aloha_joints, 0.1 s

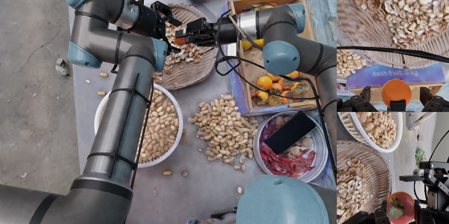R joints 68 -65 93 -97 -31 -25, 662 -91 206, 15 87 -48, 8 47 88, 42. L joints 72 -56 81 -125 -141 78, 660 -82 208, -14 -78 -62, 98 -18 0, 82. Camera 354 39 884, 13 -9 -99, -13 -99 7
[1.262, -0.977, 1.421, -2.184, -2.467, 1.358, 0.93, 1.180, -1.138, 1.627, -1.686, -0.542, -0.431, 0.48]

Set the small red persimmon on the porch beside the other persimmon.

[1.255, -0.975, 1.428, -2.200, -2.465, 1.348, 0.94, 1.183, -1.133, 1.625, -1.670, -0.532, -0.439, 0.02]
